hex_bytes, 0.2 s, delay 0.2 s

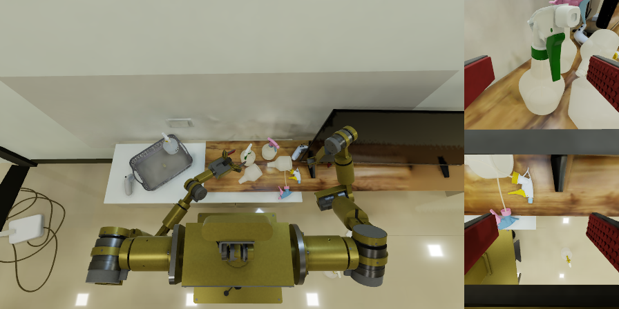R 419 1152 422, -1 100 0, 100 1 1, 83. L 22 1250 521, 71 39 59, 64 1 -77, 83. Camera 1410, -2 92 39, 100 2 0

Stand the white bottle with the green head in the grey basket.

800800800800800800000806800801800800800000
